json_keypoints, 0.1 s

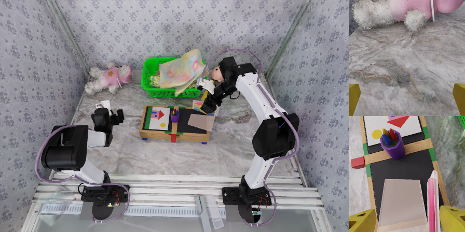R 339 -114 208, 4 59 -81, 96 -24 -12, 59. L 384 356 70, 87 24 -43, 25 -97 -4, 93. Camera -171 -8 869, 56 2 -83, 3 -100 -1
{"right": {"points": [334.1, -184.1, 304.8, 301.3, -104.2, 212.5, 377.6, -123.2, 203.0]}, "left": {"points": [279.7, 326.9, 122.1, 397.9, 301.3, 67.6, 369.7, 410.6, 72.3]}}

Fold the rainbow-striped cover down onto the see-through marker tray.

{"right": {"points": [299.0, -175.0, 281.8, 261.2, -101.6, 186.1, 336.0, -124.2, 172.1]}, "left": {"points": [279.8, 326.9, 122.3, 398.0, 301.3, 67.8, 369.8, 410.6, 72.5]}}
